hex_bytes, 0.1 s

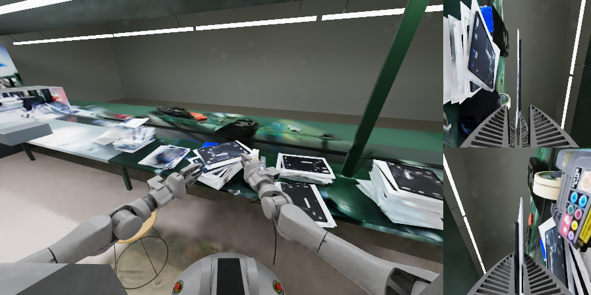R 99 413 712, -25 0 97, 0 100 0, 8. L -102 415 604, 57 0 82, 0 -100 0, 28. Base. Camera 614, 0 45 89, 100 1 0

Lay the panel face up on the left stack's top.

800800800800800800FFF8037F28218028047F7C0F800800800
